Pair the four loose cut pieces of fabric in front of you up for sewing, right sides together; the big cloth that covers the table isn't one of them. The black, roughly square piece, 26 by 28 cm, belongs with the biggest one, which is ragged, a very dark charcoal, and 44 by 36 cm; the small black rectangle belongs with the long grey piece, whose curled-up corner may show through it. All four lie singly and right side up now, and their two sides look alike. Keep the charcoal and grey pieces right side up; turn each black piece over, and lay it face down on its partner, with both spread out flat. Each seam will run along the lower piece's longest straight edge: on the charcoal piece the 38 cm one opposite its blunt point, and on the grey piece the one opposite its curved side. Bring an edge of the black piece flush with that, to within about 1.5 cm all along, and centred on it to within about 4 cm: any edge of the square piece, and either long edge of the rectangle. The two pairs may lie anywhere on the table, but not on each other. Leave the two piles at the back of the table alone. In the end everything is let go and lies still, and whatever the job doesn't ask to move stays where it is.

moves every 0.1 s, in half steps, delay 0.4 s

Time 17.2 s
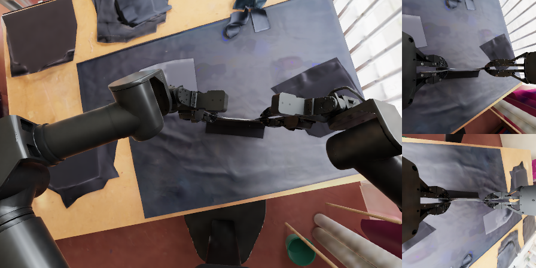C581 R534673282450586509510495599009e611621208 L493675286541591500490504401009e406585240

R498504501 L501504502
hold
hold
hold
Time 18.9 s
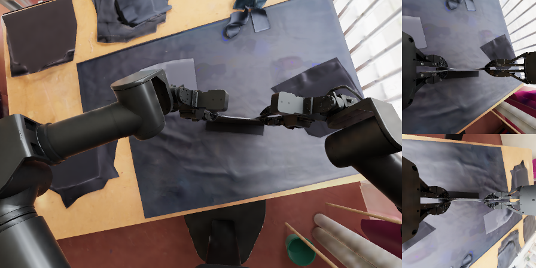C581 R534675282451586509510496599010e611621208 L494676287541591501490505401009e407586240

R538448430
R524470458
R511490487
hold
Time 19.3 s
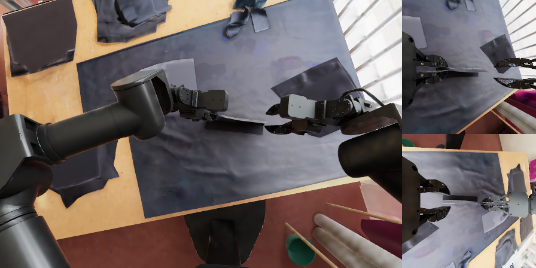C581 R538663275450586509510495599035e616616204 L494676287541591501490505401009e407586240

hold
hold
hold
L469498505502496499492
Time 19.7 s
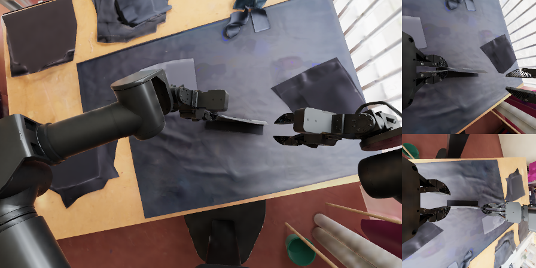C581 R541660270450586510510495599035e620613199 L494676287541591501490505401009e407586240

L441496511503492500492
L431498513503490500492
L437498511504492499492
L429500512506490501492
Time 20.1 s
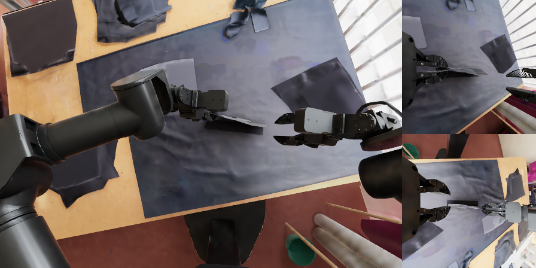C581 R541659270450586510510495599035e620613199 L493676287541591501490506401009e405585239

L440500509506492501492
L441500508504492499492
L435502510504492499492
L441502511506492501492
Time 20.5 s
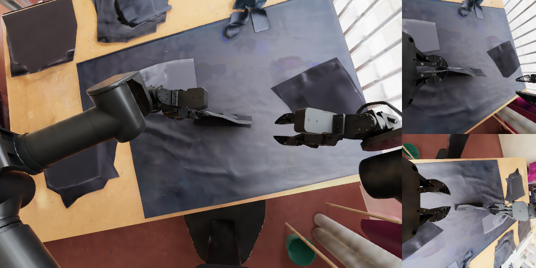C581 R541659270450586510510495599035e620613199 L478676290541591507498508400009e396585233

L443502507503492500492
L435500510504492499492
L438502510504490502492
L438502510504490502492
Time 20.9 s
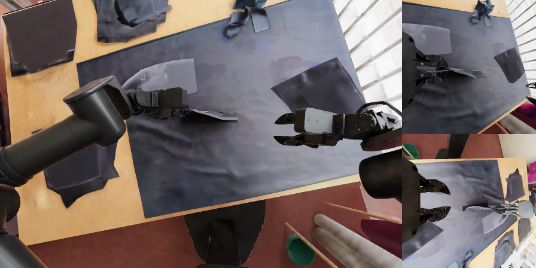C581 R541659270450586510510495599035e620613199 L465676292540591513504512401009e389585226

L434500511506492501492
L438502510503492500492
L438502510503490500492
L432500512506490501492
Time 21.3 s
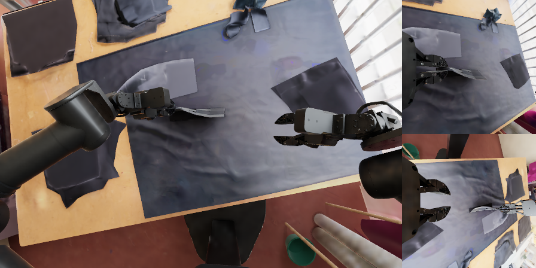C581 R541659270450586510510495599035e620613199 L454676294539590518510515402009e384585220

L435502510504490502492
L440502509504492502492
L435502513506492501492
L437504511503490500492
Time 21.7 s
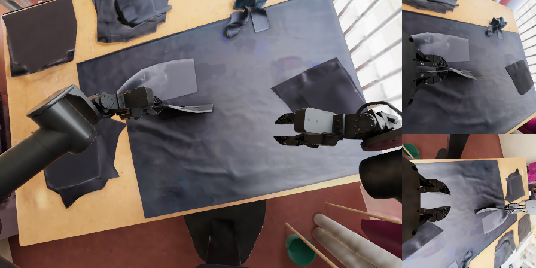C581 R541659270450586510510495599035e620613199 L440677296537590523517518403009e380585214

L439510515504490502492
L438512523507492503492
L444512521504492502492
L459524532507496503492
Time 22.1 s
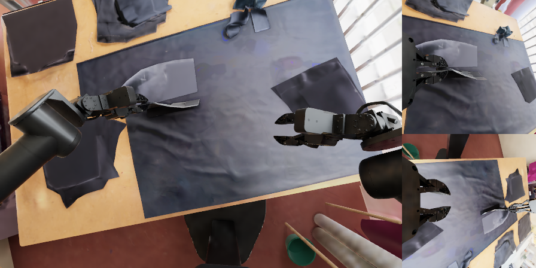C581 R541659270450586510510495599035e620613199 L429677299535589528522521405009e377585209

L471534548511498505492
L478536541508498504492
L482536543507500503492
L480540551510500503492
